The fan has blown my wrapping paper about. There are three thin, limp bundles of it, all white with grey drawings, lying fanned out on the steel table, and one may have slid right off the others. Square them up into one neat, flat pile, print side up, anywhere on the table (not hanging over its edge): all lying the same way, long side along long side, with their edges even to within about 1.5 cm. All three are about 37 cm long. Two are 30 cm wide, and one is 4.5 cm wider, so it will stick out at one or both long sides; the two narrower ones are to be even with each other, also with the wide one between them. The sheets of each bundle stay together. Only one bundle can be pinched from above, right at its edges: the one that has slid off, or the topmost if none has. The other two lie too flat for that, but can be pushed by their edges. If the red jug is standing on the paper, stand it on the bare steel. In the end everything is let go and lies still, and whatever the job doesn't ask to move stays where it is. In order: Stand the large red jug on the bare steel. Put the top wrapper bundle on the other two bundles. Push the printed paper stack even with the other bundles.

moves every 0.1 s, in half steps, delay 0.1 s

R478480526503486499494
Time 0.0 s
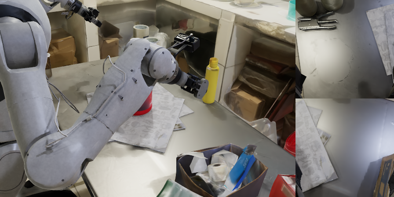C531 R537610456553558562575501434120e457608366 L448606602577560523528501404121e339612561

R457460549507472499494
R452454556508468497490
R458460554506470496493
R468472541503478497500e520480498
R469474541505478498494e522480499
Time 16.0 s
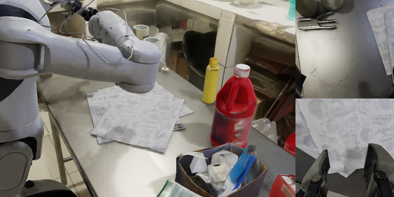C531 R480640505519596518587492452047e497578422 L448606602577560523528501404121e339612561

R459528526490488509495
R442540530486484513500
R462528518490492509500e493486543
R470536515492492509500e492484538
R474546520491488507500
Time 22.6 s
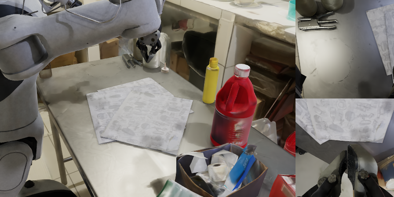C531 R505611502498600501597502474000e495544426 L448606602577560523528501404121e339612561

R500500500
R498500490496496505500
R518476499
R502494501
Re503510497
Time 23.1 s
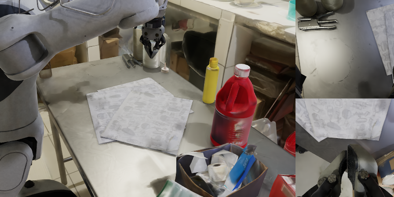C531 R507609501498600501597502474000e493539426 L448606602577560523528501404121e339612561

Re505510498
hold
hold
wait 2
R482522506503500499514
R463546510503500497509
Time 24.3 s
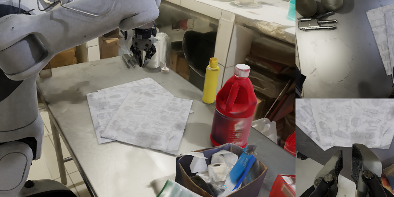C531 R498620505500600506596502473013e493540426 L448606602577560523528501404121e339612561

R465540505
R465540505503498499509
R460548511505500498509
R447560512504498500506
R465540507
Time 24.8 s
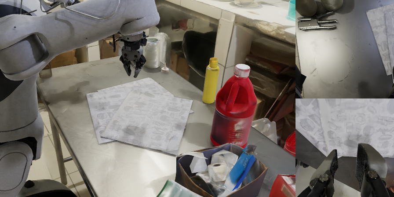C531 R488632507502600510596501472024e494544428 L448606602577560523528501404121e339612561

R467542506502498501510
R465552511505500498510
R450564509503498499506
R465542505
R474546504502498501505
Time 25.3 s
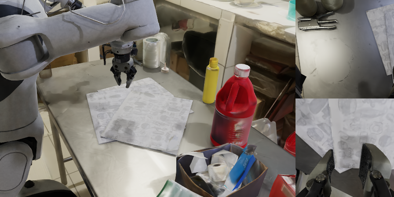C531 R480643509502599512596501472034e495551432 L448606602577560523528501404121e339612561

R477558508505500498505
R469570502
R475548502
R486540503502500501500e502536505
R494536504e502536501
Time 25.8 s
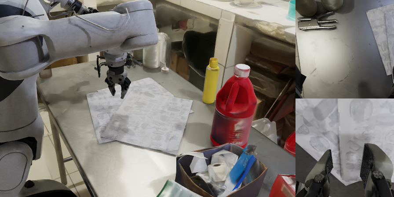C531 R475655511503599515596501473038e495558436 L448606602577560523528501404121e339612561

R492538499
R496530500
R497524501501498498500
R495520502
R495516502
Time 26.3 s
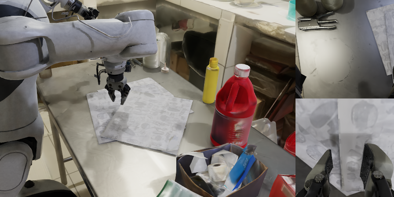C531 R474662511504599516596501472038e495564436 L448606602577560523528501404121e339612561

R497516501
R497514501
R496514500
R495512502
R497508501
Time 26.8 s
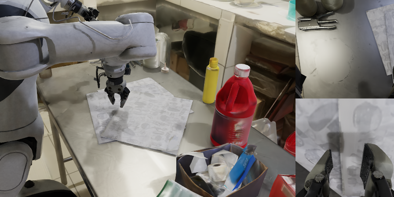C531 R474666511504599516596500473038e495566437 L448606602577560523528501404121e339612561

R499504502
hold
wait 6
R497512501502500501500
R497522501
R497524497
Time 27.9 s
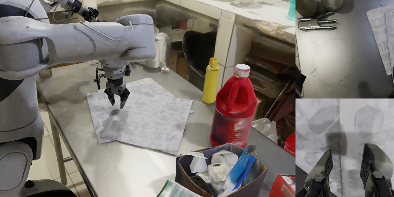C531 R474667512504599517596501473038e495567437 L448606602577560523528501404121e339612561

R499516497
R498512499
R498512499
R498514499
R498510499
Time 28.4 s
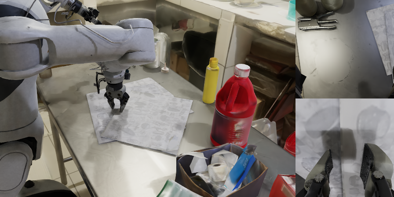C531 R473672511504599517596501473038e494570438 L448606602577560523528501404121e339612561

R500510500
R500510500
R501508498
R500504500500502500461
R500502500500502500461
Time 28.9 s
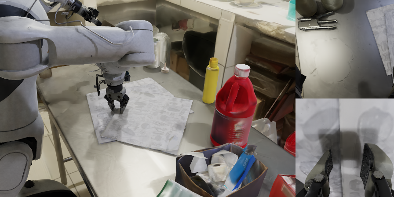C531 R474674512504598517596501472033e494571438 L448606602577560523528501404121e339612561

R494502498500500500473
R497502497500500500492
R497502497499500502492
R499502497497500501492
hold
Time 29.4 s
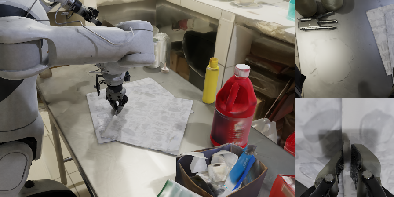C531 R473674512504598517596501472008e494571438 L448606602577560523528501404121e339612561

hold
hold
hold
R503482497
R506462496
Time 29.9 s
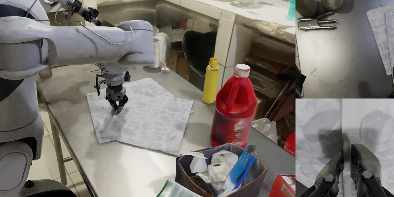C531 R473674511504599516596501472008e494570438 L448606602577560523528501404121e339612561

R518436499
R527422503
R539402499
R547388496e510446450
R556382496505500498492e508448445
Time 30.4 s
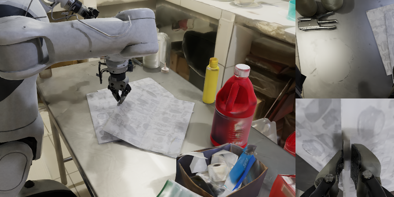C531 R476660509503599514596501472008e496562434 L448606602577560523528501404121e339612561

R556384496505500498492
R561386494
R567388491
R577396487
R582400487e496470457
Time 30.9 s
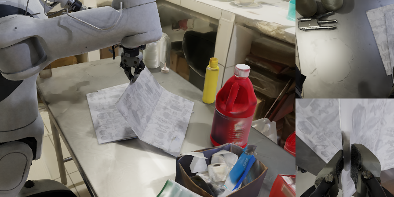C531 R491632505502599515596502473008e496549421 L448606602577560523528501404121e339612561

R587404485503500497492e494474463
R589406486
R590406484505500498492
R588406483
R556438491
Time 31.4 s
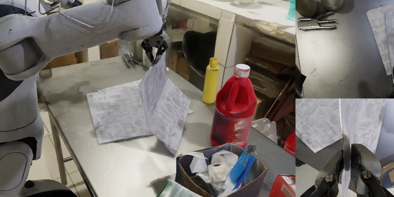C531 R511611499502599515597502475008e495543415 L448606602577560523528501404121e339612561

R523472501e492480499
R501492503e495486502
R506492502
R503492503
R503494503
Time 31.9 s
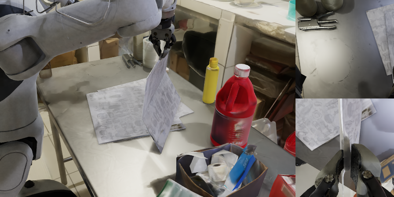C531 R516606498502599516597502474008e494540414 L448606602577560523528501404121e339612561

R501496503
R501496503
hold
hold
hold
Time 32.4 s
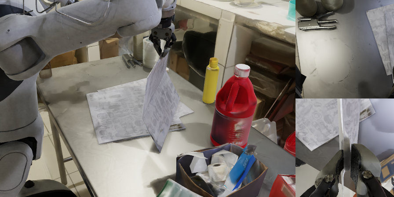C531 R516605498503599517597501474008e494539414 L448606602577560523528501404121e339612561

hold
hold
R526468500499496497492
R552434500499494497492
R535442519502484490492
R505470535503474484492e484464523
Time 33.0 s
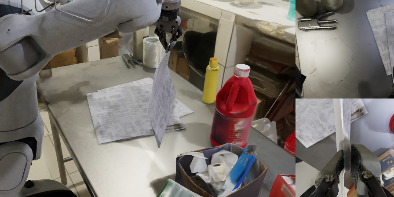C531 R522598499505599517598499479008e493537416 L448606602577560523528501404121e339612561

R474492550500466480492e481462529
R469496552498466480492
R462500558500466480492
R460502559502466481492
R458504554502464481492
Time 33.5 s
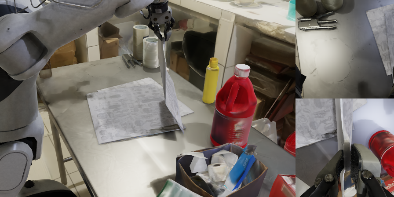C531 R516595512516597521598482507008e490531423 L448606602577560523528501404121e339612561

R458510547499464482492e482478527
R448522535498474488492e485482524
R445532522497482492492
R459530511497488497492
R458538497497496503492
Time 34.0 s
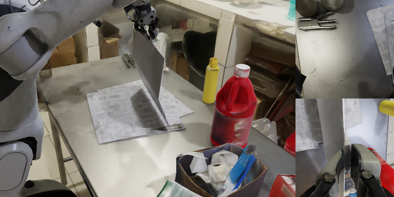C531 R505599522521594526591471530008e487529429 L448606602577560523528501404121e339612561

R453548487498500506492
R444558483497500507492
R465540485498500506492
R465540485498500506492
R458548482497500507492
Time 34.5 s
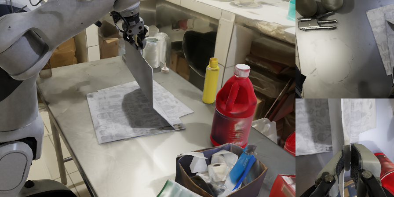C531 R494608520518595525592475531008e488530430 L448606602577560523528501404121e339612561

R445558477494498508492
R464540483496500505492
R464540483498500506492e511524500
R456548481497502507492e514530502
R442558478496500509492
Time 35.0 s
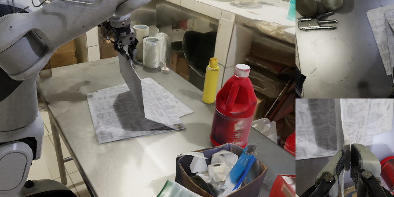C531 R486617517515596523592478532008e489533430 L448606602577560523528501404121e339612561

R463540484
R463540484498498506492
R455548483498500506492
R444558478495500507492
R461540484496500505492
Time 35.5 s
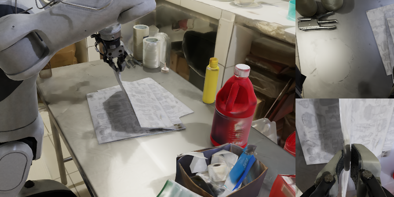C531 R474629513509597522594484532008e491538432 L448606602577560523528501404121e339612561

R462540482498500506492e508530508
R456546481497500507492e509536508
R440558477496498509492
R461538485
R460540481496498505492
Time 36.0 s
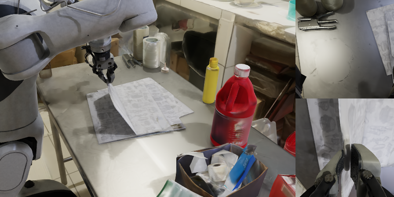C531 R464639510505598521594488532008e493544434 L448606602577560523528501404121e339612561

R456548481498500506492
R445558477496500509492
R462540482495500507492
R471546486496500505492
R472562488498500506492e505554513
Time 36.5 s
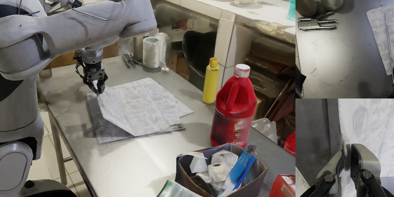C531 R454649507501598519594493532008e493551438 L448606602577560523528501404121e339612561

R478558486495500507492e505552509
R489554491495502507492
R502554496
R504554495497500503492
R500532496
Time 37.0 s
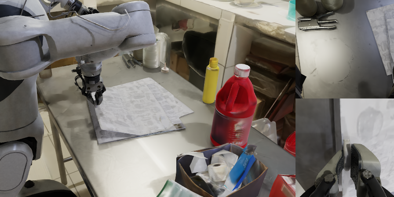C531 R451662506497598517595497532008e493560441 L448606602577560523528501404121e339612561

R503526497
R503526497499500502492
R503528497e502526496
R503524497
R502520496497502503492
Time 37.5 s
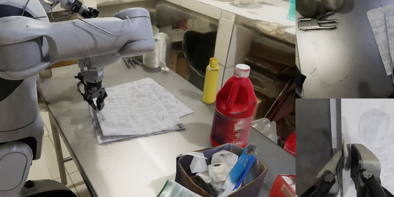C531 R452668506496598517594498533008e493564442 L448606602577560523528501404121e339612561

R503516497
R503516497
R502518496
R502518496
R502512496
